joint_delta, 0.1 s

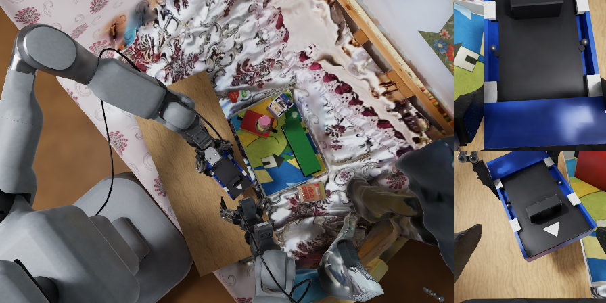R joints 27 21 -82 111 66 -26 -28, 403 -111 231, 14 62 -77, 92 -38 -14, 100. L joints 146 55 -79 -97 -70 9 23, 417 -18 161, -1 -60 -80, -100 -4 4, 88. Camera 438 -45 1390, 2 5 -100, 78 -63 -1

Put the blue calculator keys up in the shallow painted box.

R485459512516571527517500 L505430493461459478485460
